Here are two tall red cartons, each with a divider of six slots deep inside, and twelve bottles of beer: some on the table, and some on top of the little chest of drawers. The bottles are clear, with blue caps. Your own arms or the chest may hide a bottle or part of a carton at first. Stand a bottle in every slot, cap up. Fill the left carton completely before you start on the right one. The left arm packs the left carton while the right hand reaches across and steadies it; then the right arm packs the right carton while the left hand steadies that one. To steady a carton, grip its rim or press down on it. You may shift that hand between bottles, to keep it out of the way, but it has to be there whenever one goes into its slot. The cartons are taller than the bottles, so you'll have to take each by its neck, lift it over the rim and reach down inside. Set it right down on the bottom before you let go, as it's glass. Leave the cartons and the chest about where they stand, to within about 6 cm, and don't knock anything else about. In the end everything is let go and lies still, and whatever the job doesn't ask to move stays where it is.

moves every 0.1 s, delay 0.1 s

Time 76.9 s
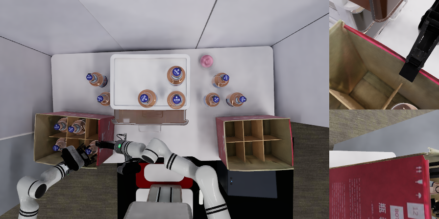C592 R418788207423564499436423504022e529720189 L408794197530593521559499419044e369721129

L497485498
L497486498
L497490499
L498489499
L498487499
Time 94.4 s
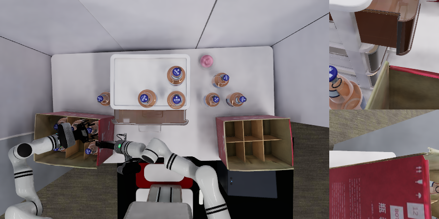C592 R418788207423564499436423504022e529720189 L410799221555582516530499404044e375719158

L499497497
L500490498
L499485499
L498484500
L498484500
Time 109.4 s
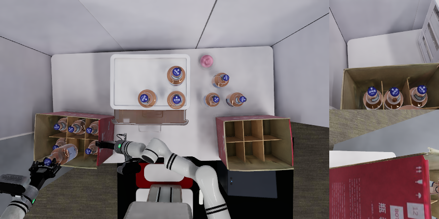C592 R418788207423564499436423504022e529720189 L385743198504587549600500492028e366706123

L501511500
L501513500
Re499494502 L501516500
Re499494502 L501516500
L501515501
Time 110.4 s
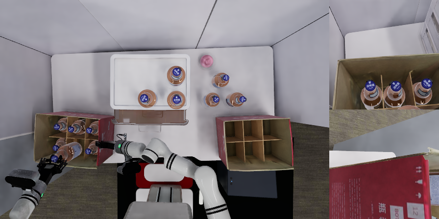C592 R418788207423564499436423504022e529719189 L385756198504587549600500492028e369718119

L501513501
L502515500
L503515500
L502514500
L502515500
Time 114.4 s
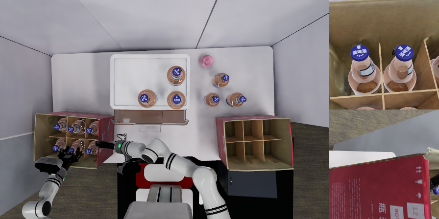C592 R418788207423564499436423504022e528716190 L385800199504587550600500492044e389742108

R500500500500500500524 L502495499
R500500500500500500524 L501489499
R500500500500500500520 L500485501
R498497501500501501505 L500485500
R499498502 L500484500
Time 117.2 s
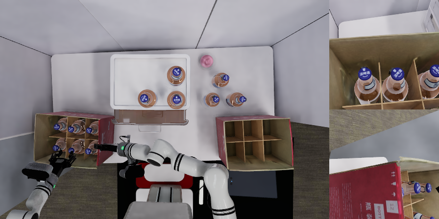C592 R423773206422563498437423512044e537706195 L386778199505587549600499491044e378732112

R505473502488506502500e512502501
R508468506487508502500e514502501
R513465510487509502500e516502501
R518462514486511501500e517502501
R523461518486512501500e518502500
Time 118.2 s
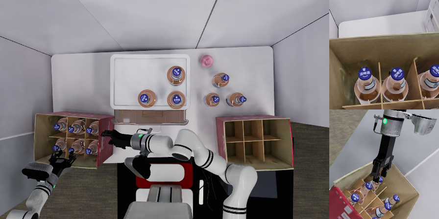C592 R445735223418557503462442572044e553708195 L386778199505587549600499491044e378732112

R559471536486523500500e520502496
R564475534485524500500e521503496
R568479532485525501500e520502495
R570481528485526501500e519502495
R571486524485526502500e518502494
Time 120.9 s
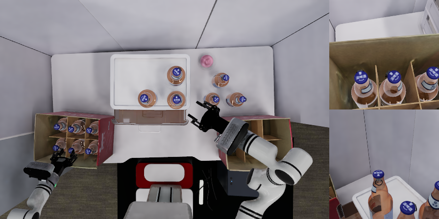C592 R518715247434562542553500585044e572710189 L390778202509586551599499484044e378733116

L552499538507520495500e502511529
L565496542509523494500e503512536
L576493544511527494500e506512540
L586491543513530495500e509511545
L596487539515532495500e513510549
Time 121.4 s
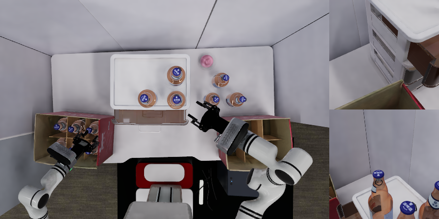C592 R518715247434562542553500585044e572710189 L422777223539575553582499443044e381738133

L604485532516534496500e517507552
L609483523517535497500e522503556
L613482513518536499500e526499556
L613483503519536500500e531495556
L611485492521536502500e535491553
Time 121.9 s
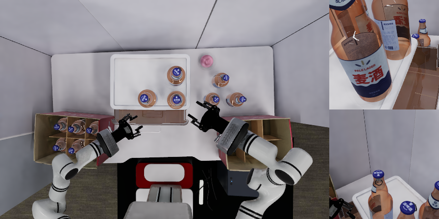C592 R518715247434562542553500585044e572710189 L476770233570560539532522408044e391739159

L606490483522535503500e538488549
L599494475523534504500e541484545
L590499469524533506500e543481539
L580503466525531507500e545479534
L570507465525529507500e544478528
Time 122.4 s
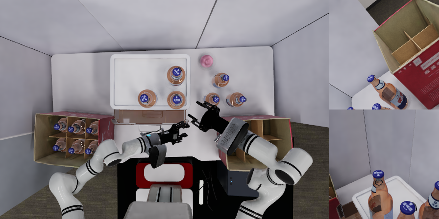C592 R518715247434562542553500585044e572710189 L523769221581557517473560425044e410731180

L560511466525527507500e543478522
L550512469524525506500e540479517
L541513474523523506500e537480512
L533512479521520506500e534481508
L526510482518517505500e529484505
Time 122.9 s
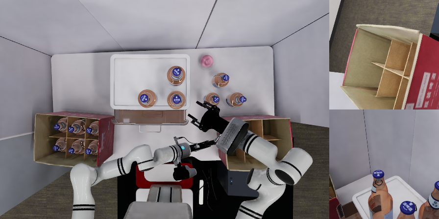C592 R518715247434562542553500585044e572710189 L546776208578562508441577474044e429721189

L520508486515514503500e523487503
L514506491511510502500e517491501
L509504494506505502500e511495500
L505501496502502501500e505498500
L502501497
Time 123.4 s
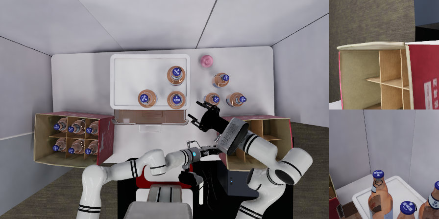C592 R518715247434562542553500585044e572710189 L552778204576564507436577496044e437717190

hold
hold
hold
hold
hold
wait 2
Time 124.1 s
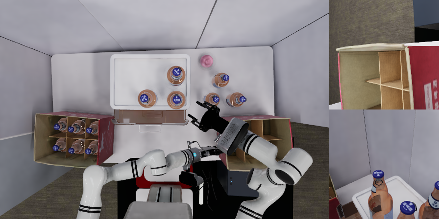C592 R518715247434562542553500585044e572710189 L552779204576564507436576496044e437717190

hold
R496503503500500500510 L502502501500500500513
R492507505500500500510 L503504501500500500513
R488509507500500500506 L504505500500500500508
R488508507 L504504499
R488507507e501503499 L504505499
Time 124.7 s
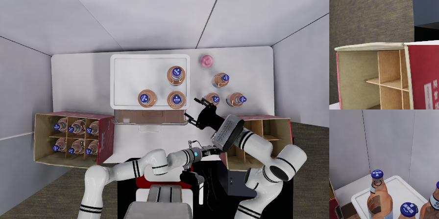C592 R515718249434562542554501584053e571712189 L554781204576565507436576496056e439718190

R488507507e502502499 L504505500
R490507507 L504505500
R490508507 L505505500
R492506504 L504503499
R491505504 L505503499
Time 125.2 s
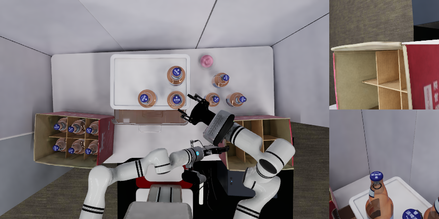C592 R510722252434562542554501584053e569714189 L555783204576565507435576496056e441719189

R489506506 L506505500
R488508507 L506507500
R488508507 L507507500e508499498
R488508507 L507507500e508498499
R490506505 L505505500
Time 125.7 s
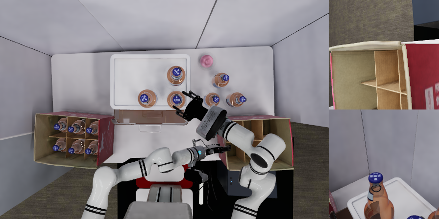C592 R505726255434562542554501584053e566715190 L558787205576565507435576496056e445720187

R493504503501499499487 L505504499500500499489
R494503503501499499487 L506504500500500499489
R495501503500500500460 L504502500499500500460
R497500501500500500460 L501500500499499500460
R499499501501500500470 L500499499500500500464
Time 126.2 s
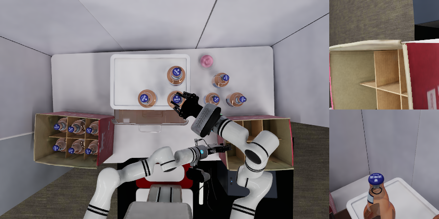C592 R503727256434563542554500584028e565716190 L560788205577564507436577495020e447721186

R499499501501500500474 L499501499501501500481
R499499501501500500474 L499501500500500501481
R499499501500500500474 L498502500500500501481
R499495501
R500491500
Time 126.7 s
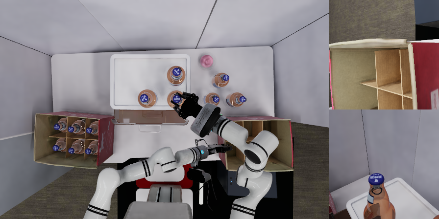C592 R503727256434563541554501584027e565716190 L560788205576564507436577496019e447721186

R500488500
R499485501
R497483502 Le501493502
R497484501 Le501492503
R497485501
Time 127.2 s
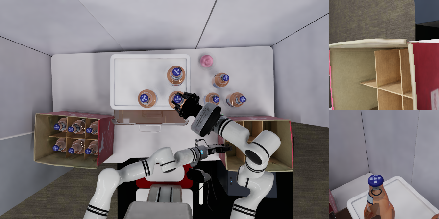C592 R503725256435564541554501584027e565713191 L560788205577564507436577496019e447720187

R497485501
R497485502502499502490
R497486502502499502490
R498487501503500502490
R498487501503500502490
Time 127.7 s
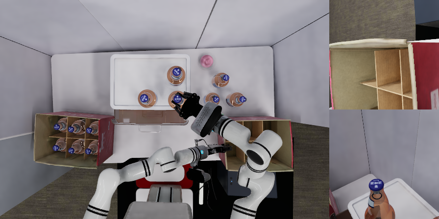C592 R503722256435564541554501584027e564711192 L560788205577564507436577496019e447719187

R498488501
R498489501
R497488501 Le502493502
R497488501 Le502493502
R497488501
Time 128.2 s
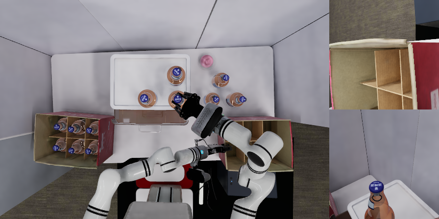C592 R503721256435564541554500584027e565710192 L560788205577564507436577496019e447718187

R497488501
R497488501
R497488501
R497488501
R497488501
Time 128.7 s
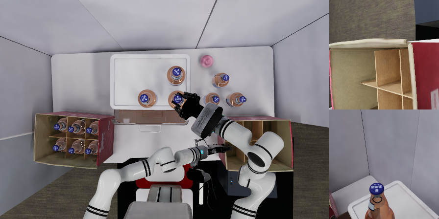C592 R503720256435564541554500584027e564709192 L560788205577564507436577496019e448717188

R497488501
R497488501
R497488501
R497489501
R498491501 Le502495501
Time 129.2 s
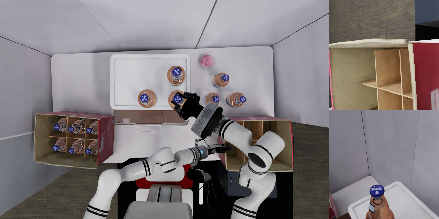C592 R503719256435564541554500584027e564708193 L560788205577564507436577496019e448717188

R498491501 Le502495501
R498491501
R498493502
R498495502
R499497501
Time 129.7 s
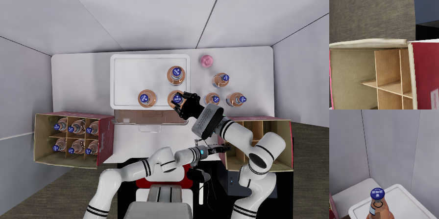C592 R503717256434563542554500584027e565708193 L560788205577564507436577496019e448716188

hold
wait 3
R505501500e503499499
R517505498499500500490e511501496
R535510495497501501490e523504491
R552515490496502501490e533506485
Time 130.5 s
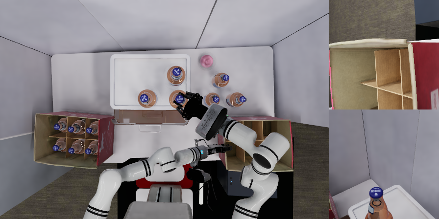C592 R509717255433562541553501585027e570708190 L560788205577564507436577496019e448716188

R564517484496502501490e541508478
R571516477496502502490e546507470
R574514470497502502490e548506464
R574512463498502501490e546503458
R569508458499502500490e542500454
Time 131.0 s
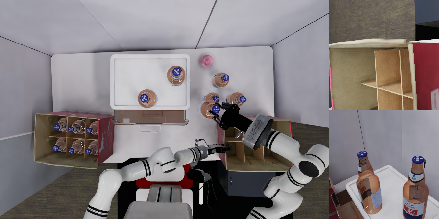C592 R542723244432561541555505584027e590710176 L560788205577564507436577496019e448716188

R562505455500501499490e537496453
R553501455500501498490e531493455
R543499457500500498490e524490459
R532497462500499498490e518490465
R523498471500500498490e512492474
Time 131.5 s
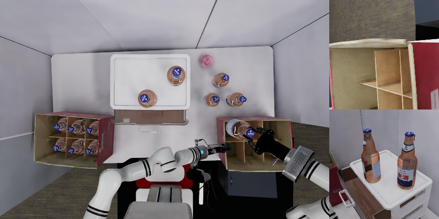C592 R567723224434562543555500584027e604708157 L560788205577564507436577496019e448716188

R513499481e506495484
R505501491e503498493
R500501495
R499501497
R499502498
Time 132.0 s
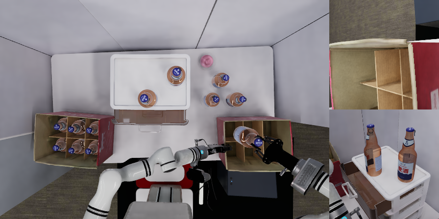C592 R570722220435563544555499583027e607706151 L560788205577564507436577496019e448716188

R499502498
R499501498
R499501498
R499501498
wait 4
R499502499
R497504498499499500490
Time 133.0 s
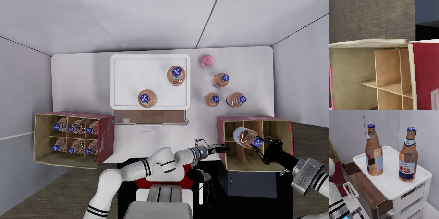C592 R570722220435563543555500584027e607707151 L560788205577564507436577496019e448716188

R498508499
R499512500e502504490
R501515501e503505487
R502514501
R500514501
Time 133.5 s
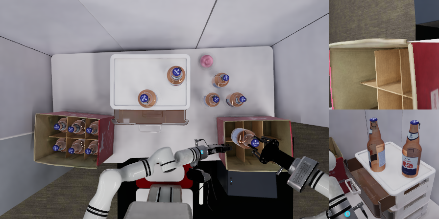C592 R570728219435563542554501584027e607709148 L560788205577564507436577496019e448716188

R500515501
R501515501
R501515501
R500511501
R500511501
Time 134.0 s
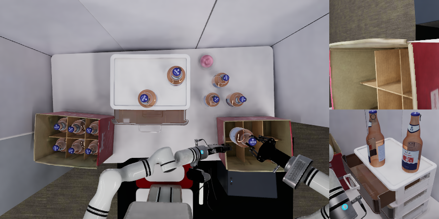C592 R569735219434563541554501584027e607713146 L560788205577564507436577496019e448716188

R501512502e500505493
R501515501e500507492
R501514500
R500515501
R500516501
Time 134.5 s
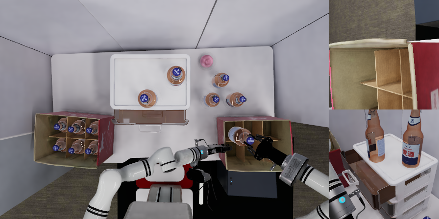C592 R570742219435563542554501584027e606717144 L560788205577564507436577496019e448716188

R500515501
R500515500
R500511500
R500511500
R500512501
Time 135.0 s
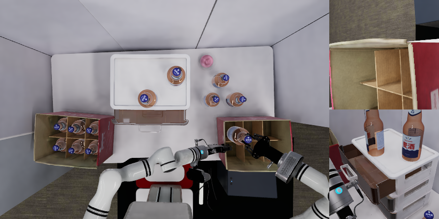C592 R569749219434563542554501584027e605721143 L560788205577564507436577496019e448716188

R501515501
R500515500
R500515500
R500515500
R500515500
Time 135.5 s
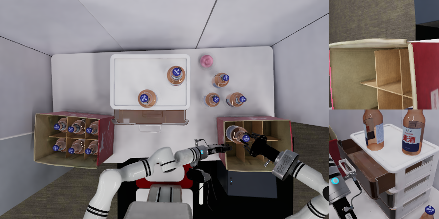C592 R569756219435563542554500584027e603724142 L560788205577564507436577496019e448716188

R500515501
R500511500
R500511500
R500513500
R500516500
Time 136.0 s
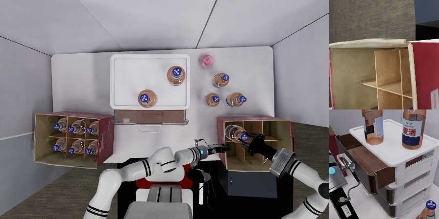C592 R570763219435563542554500584027e602727141 L560788205577564507436577496019e448716188

R499515500
R499515500
R499515499
R500515499
R500515499
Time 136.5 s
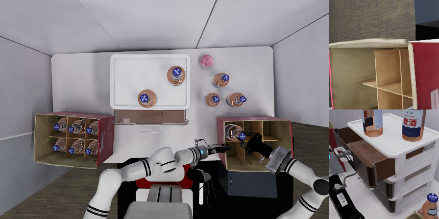C592 R570770219435563542554500584027e600731140 L560788205577564507436577496019e448716188

R499511500
R499511499
R499512499
R499515499
R499515499
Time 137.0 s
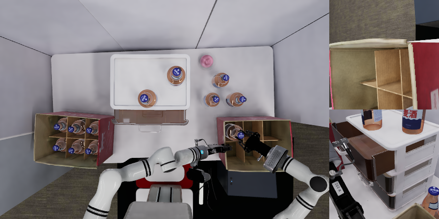C592 R570777219435563542554500584027e598733140 L560788205577564507436577496019e448716188

R499515499
R499515499
R498514499
R498514500
R497510500
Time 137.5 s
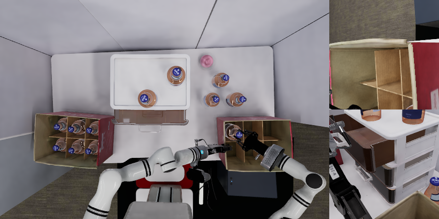C592 R570784219435563542555500584027e597735140 L560788205577564507436577496019e448716188

R497510500
R497512499
R498515499
R498514499
R497513500
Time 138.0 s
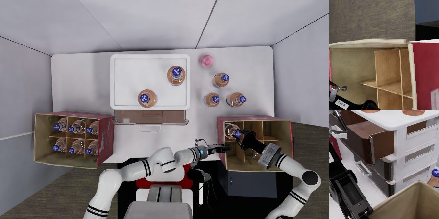C592 R570791219435563542555500584027e595737141 L560788205577564507436577496019e448716188

R497514500
R497514499
R497510499
R496507499
R496508499
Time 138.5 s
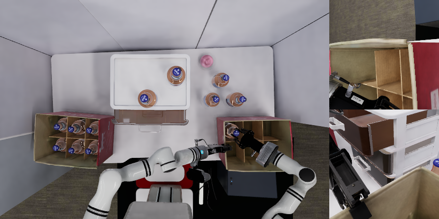C592 R570797220435563543555500583027e594738143 L560788205577564507436577496019e448716188

R497507499
R497506498
R497503498500499501519
R498502498500499500519
R498503497499499500517
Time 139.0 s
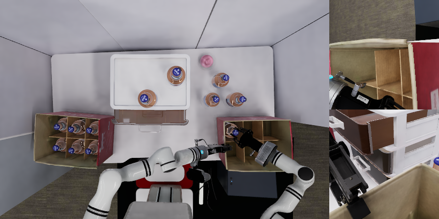C592 R570798220434562543555500583041e593739143 L560788205576564507436577496019e448716188

R499504496
R499504496
R499503496
R499503496
R502497496
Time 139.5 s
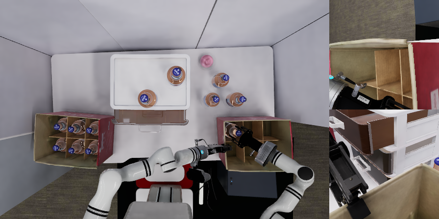C592 R570799220434562543555500584045e593738143 L560788205576564507436577496019e448716188

R504491495
R507487495
R507486495
R508487495
R508487495
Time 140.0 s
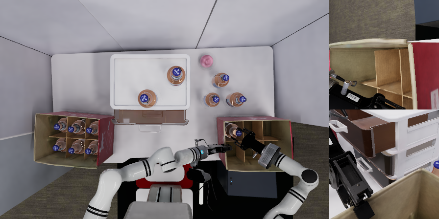C592 R572793218434562542554501584045e595737142 L560788205576564507436577496019e448716188

R507486495
R507486495
R506491497
R506491497
R506488496
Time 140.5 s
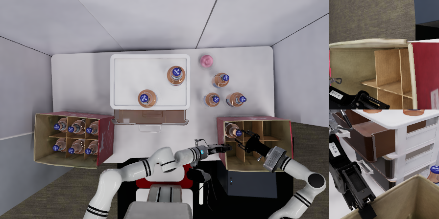C592 R574788216434562542554501584045e597734140 L560788205576564507436577496019e448716188

R508486495
R507488496
R505494498
R502498499
hold
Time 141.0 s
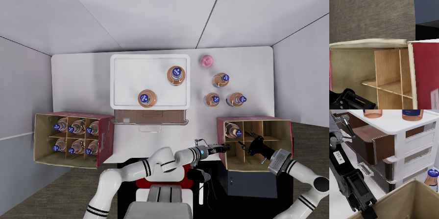C592 R576784215434562542554501584045e599732140 L560788205576564507436577496019e448716188

hold
R499498503e500499501
R492492514500499500500e501496508
R482483530501497499500e502492519
R471473544502496498500e502487529
R460464552503495498500e501482535
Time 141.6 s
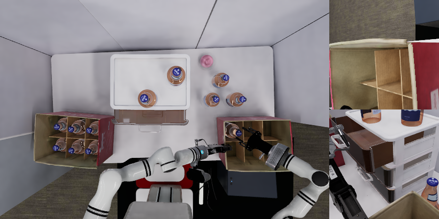C592 R570778225434563540552501585045e599729147 L560788205576564507436577496019e448716188

R449455555504494498500e499477541
R439447554504494498500e496472544
R430442549504494499500e493466544
R424438541504495500500e490461543
R422437531504496500500e487458539
